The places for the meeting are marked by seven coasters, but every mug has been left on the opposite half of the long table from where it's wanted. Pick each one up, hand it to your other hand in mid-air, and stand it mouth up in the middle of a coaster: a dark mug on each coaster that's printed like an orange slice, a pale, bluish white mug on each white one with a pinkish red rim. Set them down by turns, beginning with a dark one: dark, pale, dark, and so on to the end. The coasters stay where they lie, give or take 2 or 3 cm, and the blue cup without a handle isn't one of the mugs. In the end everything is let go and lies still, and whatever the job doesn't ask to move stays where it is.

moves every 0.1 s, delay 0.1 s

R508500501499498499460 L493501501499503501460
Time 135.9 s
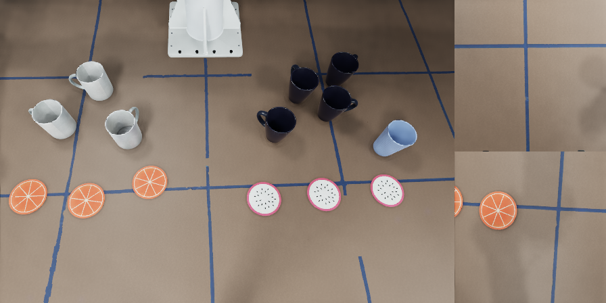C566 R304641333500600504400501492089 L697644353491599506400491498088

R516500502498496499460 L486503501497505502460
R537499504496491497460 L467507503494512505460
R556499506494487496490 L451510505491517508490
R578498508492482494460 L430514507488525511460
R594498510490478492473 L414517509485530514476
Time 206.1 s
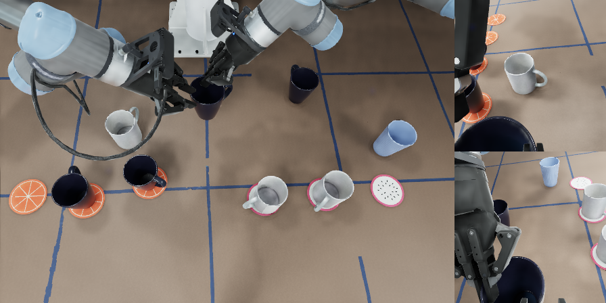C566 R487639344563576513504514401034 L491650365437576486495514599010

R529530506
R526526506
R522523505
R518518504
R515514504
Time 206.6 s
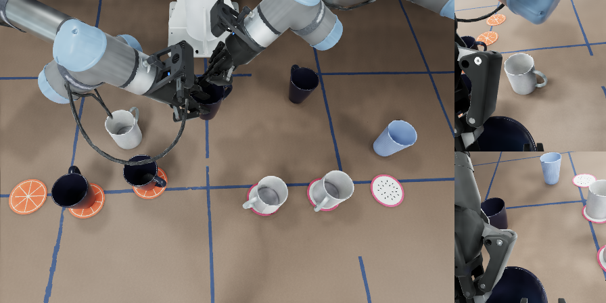C566 R495647346563576513504514401034 L490650365437576486495514599010

R510509503500499499466
R507505502500499499466
R504502501500499499466
R502501501
R502500501500500500477
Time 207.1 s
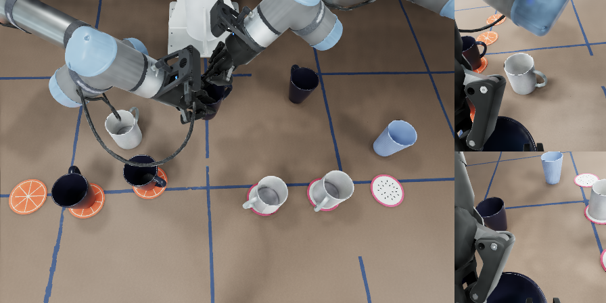C566 R497650346564576514505514401017 L490650365437576486495514599010

R501500501500500500489
R501500501500500500489
R501500501500500500489
L500499500500500500523
L500499500500500500523
L500499500500500501523
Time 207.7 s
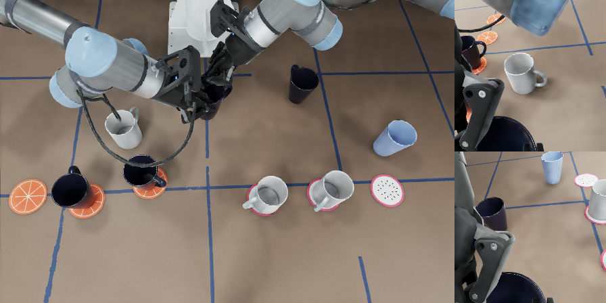C566 R497650346564576514505514401011 L490650365437576486495514599010

L501499500500500501523
L504492500500500501514
L508487501
L516473501
L522461502
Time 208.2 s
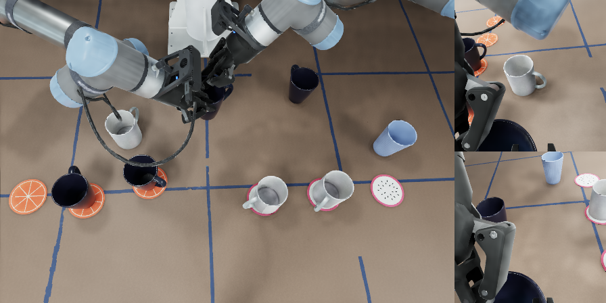C566 R497650346564576514505514401011 L491649365436575486496514599033

R493499497500501500490 L525459489502500499500
R486499495500502500490 L527460475
R468499487500505500490 L525470450505500499500
R451499479500507500490 L524480428507500500500
R431498471500510500490 L520490411508500500500
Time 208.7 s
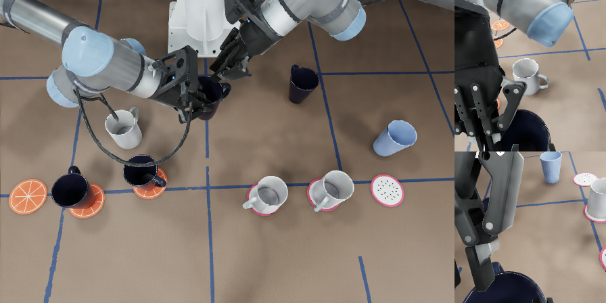C566 R495650346564576513503514401011 L498638360436576488496512599033

R417498465500511500490 L517498401509500501500
R406497461500513500490 L514502406508500500500
R400497459500514500490 L512503413508500500500
R396497458500514500490 L510503430506500500500
R395497458500514500490 L508502445505500500500
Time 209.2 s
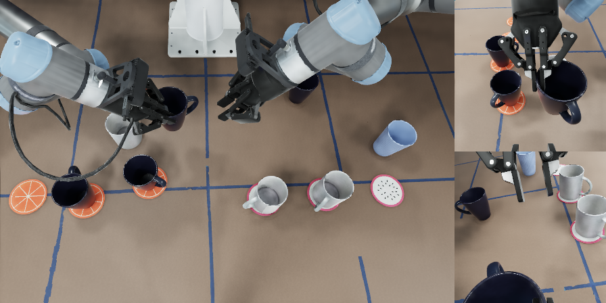C566 R471650336565576505492514401011 L502637333436577495496503600033

R394497458500514500490 L505501464503500500500
R393497458500515500490 L504501478
R393498457500515500490 L502500488
R392498457500515500490 L501500493
R392498457500515500490 L501499496
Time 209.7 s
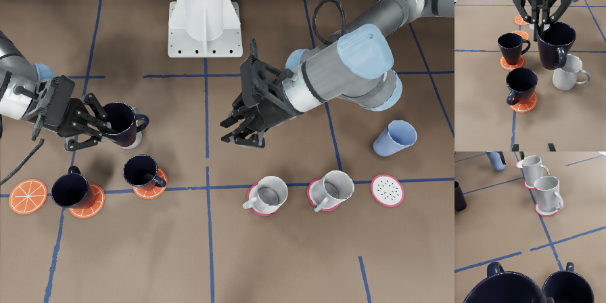C566 R440649323565576496477514404011 L503638323436577497496500600033

R392498458500515500490 L501499497
R392498458500515500490 L501499498
R392498458500515500490
R392499458500515500490
R392500458500515500490
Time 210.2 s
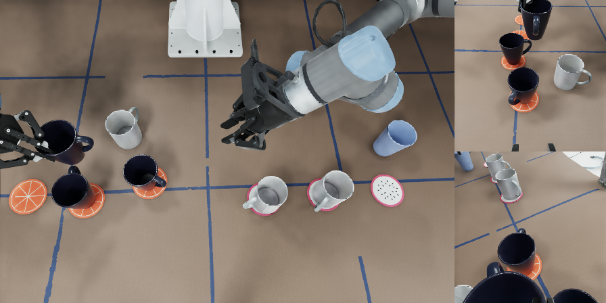C566 R408648310564576486463514408011 L504638322436577497496500600033

R395511459500514500490
R398521461500514500490
R413540467500512500490
R427555472500510500490
R447563480500507500490
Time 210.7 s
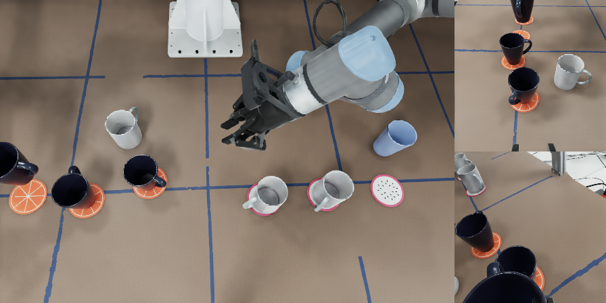C566 R379653299561576477450515415011 L504638322436577497496500600033

R464566487499505500490
R478557493
R488548497
R494532499
R497520500
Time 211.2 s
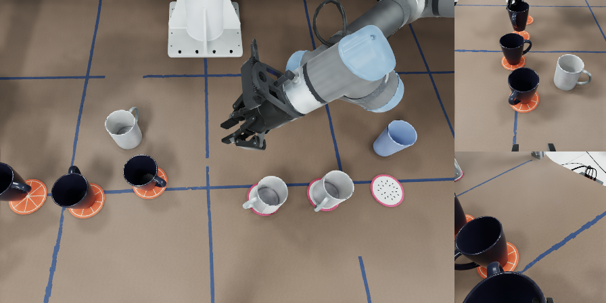C566 R368671294560576474446514417011 L504638322436577497496500600033

R498511500
R499506500
R499503500
hold
hold
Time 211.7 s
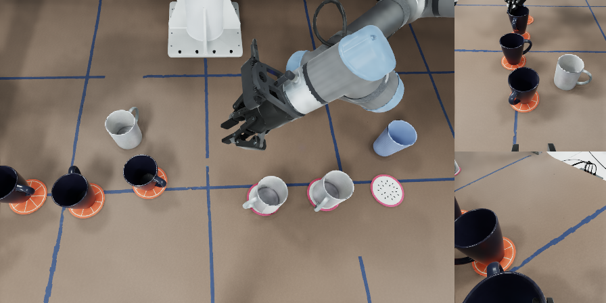C566 R367675294560576473445514417011 L504638322436577497496500600033

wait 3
R500504500
R500509500
R500513500
R500516500
R500514499
